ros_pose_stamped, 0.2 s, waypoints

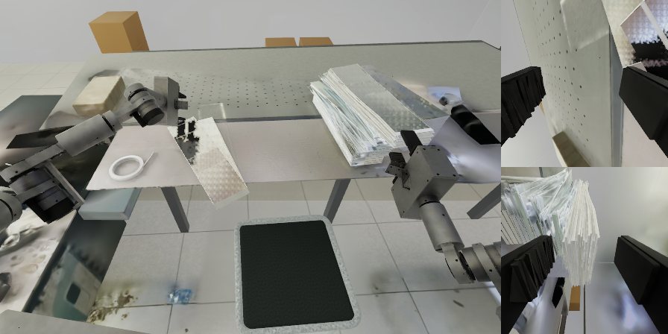R 615 -294 158, 100 1 1, -1 2 100, 60. L 848 374 75, 78 3 -63, -63 -1 -78, 71. Base. Head 8 46. Camera 125 8 550, 69 11 -72, 14 -99 -2
right_pose: {position: {x: 0.6154, y: -0.2945, z: 0.1578}, orientation: {x: 0.492, y: 0.505, z: 0.499, w: 0.504}}
right_gripper: {position: 0.0602}
left_pose: {position: {x: 0.8480, y: 0.3743, z: 0.0747}, orientation: {x: -0.646, y: 0.631, z: -0.298, w: 0.310}}
left_gripper: {position: 0.0710}
base: {forward: 0.0000, left: 0.0000, turn_left: 0.000}
head: {pan: 0.139, tilt: 0.800}

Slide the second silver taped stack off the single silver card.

right_pose: {position: {x: 0.6068, y: -0.2917, z: 0.1559}, orientation: {x: 0.492, y: 0.506, z: 0.501, w: 0.501}}
left_pose: {position: {x: 0.8390, y: 0.3660, z: 0.0754}, orientation: {x: -0.646, y: 0.631, z: -0.298, w: 0.310}}
left_gripper: {position: 0.0719}
base: {forward: -0.0001, left: -0.0001, turn_left: 0.000}
head: {pan: 0.138, tilt: 0.798}
